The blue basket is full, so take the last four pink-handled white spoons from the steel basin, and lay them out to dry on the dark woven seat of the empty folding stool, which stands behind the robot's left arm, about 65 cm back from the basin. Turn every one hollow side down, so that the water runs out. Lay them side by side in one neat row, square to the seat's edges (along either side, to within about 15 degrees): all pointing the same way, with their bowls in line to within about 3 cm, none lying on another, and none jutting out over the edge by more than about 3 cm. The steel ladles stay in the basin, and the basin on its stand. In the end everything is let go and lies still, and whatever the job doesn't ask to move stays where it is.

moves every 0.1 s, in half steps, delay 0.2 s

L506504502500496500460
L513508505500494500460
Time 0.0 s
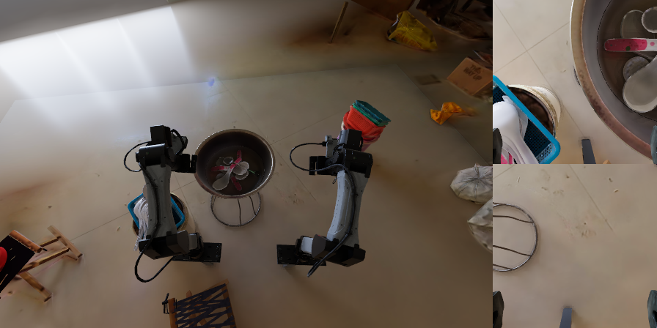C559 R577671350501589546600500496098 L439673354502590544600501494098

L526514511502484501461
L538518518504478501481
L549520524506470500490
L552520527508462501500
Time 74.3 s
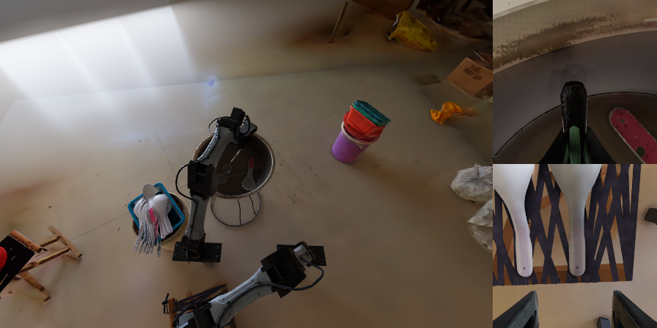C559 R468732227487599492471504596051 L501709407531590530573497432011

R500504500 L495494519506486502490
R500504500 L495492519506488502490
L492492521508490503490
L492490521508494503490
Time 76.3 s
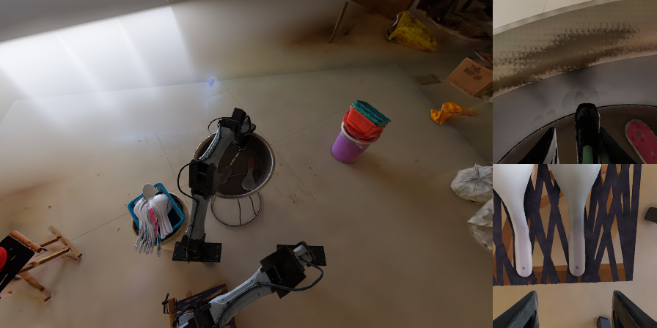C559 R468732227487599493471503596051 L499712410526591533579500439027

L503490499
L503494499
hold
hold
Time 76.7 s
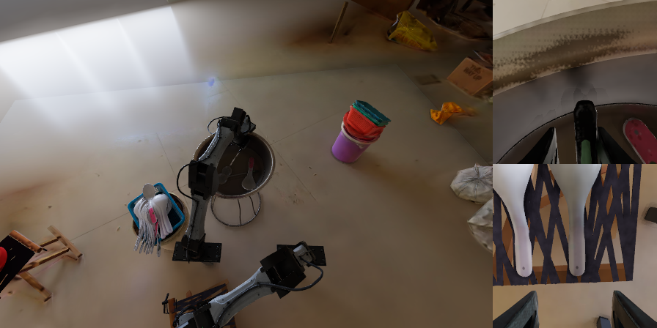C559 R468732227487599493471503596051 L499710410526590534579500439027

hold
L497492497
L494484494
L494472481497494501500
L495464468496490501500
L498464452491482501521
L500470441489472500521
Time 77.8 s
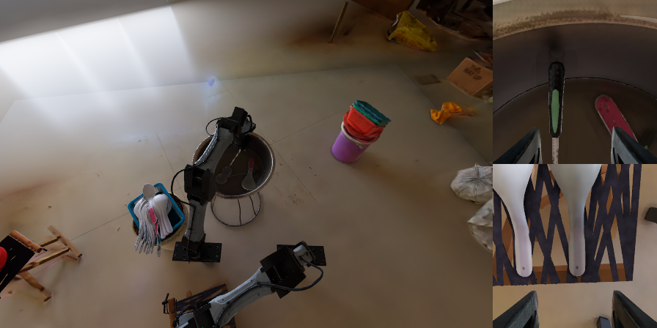C559 R468732227487599493471503596051 L501702400525591533585496447047

L505526462489464502500
L505520470490466503500
L506514479493468502500
L504514482493470502500
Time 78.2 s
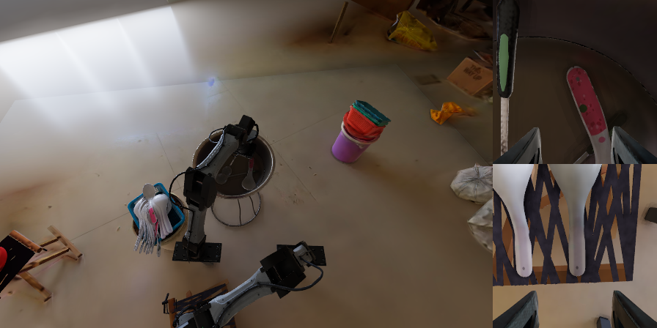C559 R468732227487599493471503596051 L504706390520594528591493460047

L500516481492474504500
L498516482492476504500
L497514486494480504500
L495514485492480505500
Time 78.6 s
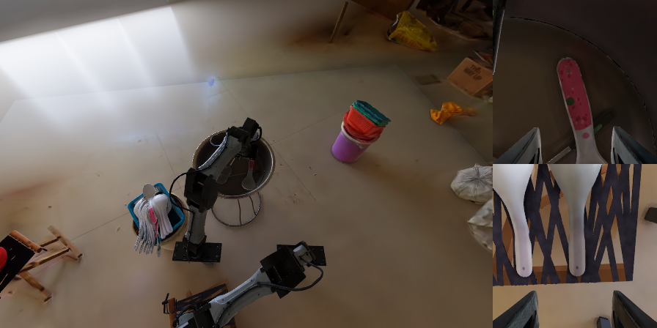C559 R468732227487599493471503596051 L506706387518594527595490470047

L495514485492478505500
L493514483489476507500
L495516483489476507500
L495514485489478507500
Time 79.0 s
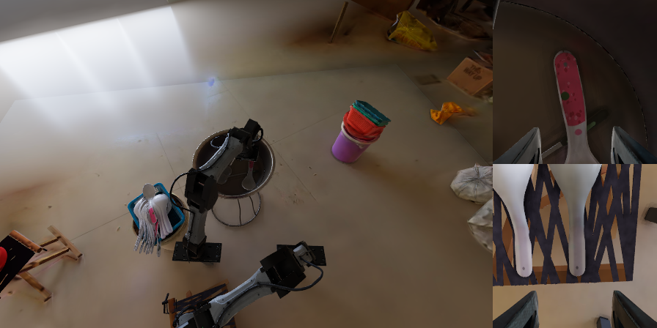C559 R468732227487599493471503596051 L507707385517595526597489478047

L493514491492480505500
L493512495494484506500
L492514499495490507500
L494512500495492507500
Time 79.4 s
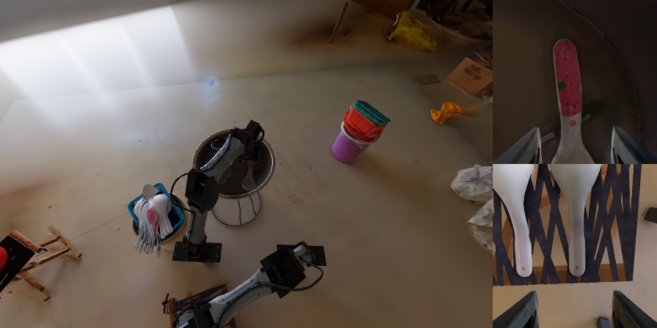C559 R468732227487599493471503596051 L507707383515596524598488486047

L494512500497494508500
L494512500497494508500
L496514501497496508500
L497514501496498505500
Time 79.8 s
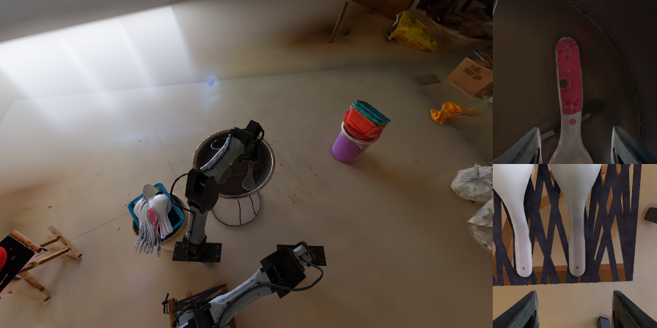C559 R468732227487599493471503596051 L507707383515596524599488489047

L497514501
L497514501
L498510499
L500504500
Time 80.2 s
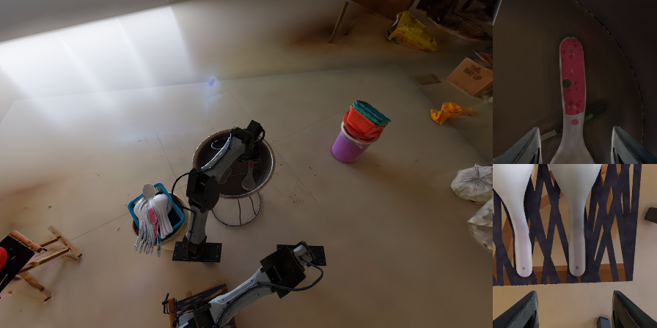C559 R468732227487599493471503596051 L507708383512596523599490490047

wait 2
L499502502504500501500
L499504502509500505500
L501510504514498507500
L505514504518498509500
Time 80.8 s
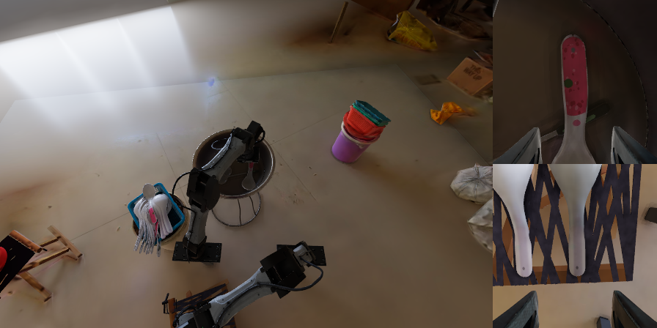C559 R468732227487599493471503596051 L506709383511597523599491491047

L508518507523498506500
L510514514526498503500
L508516524525498501500
L509516533525498496500
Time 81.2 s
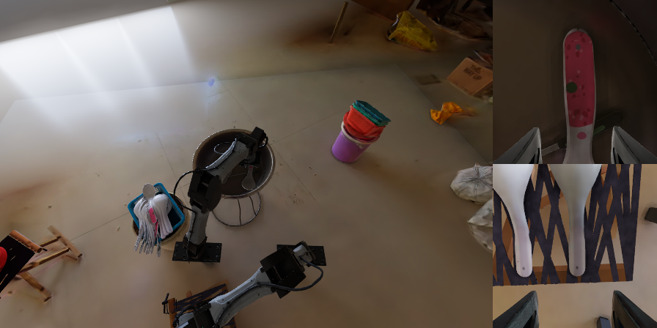C559 R468732227487599493471503596051 L507717382504597526599498490047

L510516536521498495500
L509522533517498495500
L508518531512500496500
L504524525510500497500
